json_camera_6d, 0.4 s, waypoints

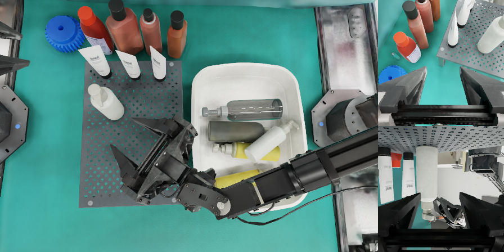R -107 20 467, -77 -45 46, -57 80 -17, 56. L -290 -129 431, 65 -13 75, 36 92 -16, 46. Camera 691, 5 -18 -98
{"right": {"position": [-0.107, 0.020, 0.467], "rotation": [0.293, 0.391, 0.873, -0.570, 0.804, -0.169], "gripper": 0.056}, "left": {"position": [-0.290, -0.129, 0.431], "rotation": [0.669, -0.373, -0.643, 0.363, 0.919, -0.155], "gripper": 0.046}}

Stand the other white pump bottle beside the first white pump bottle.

{"right": {"position": [-0.048, 0.017, 0.500], "rotation": [0.400, 0.220, 0.890, -0.146, 0.974, -0.175], "gripper": 0.057}, "left": {"position": [-0.290, -0.129, 0.431], "rotation": [0.669, -0.373, -0.643, 0.363, 0.919, -0.155], "gripper": 0.047}}
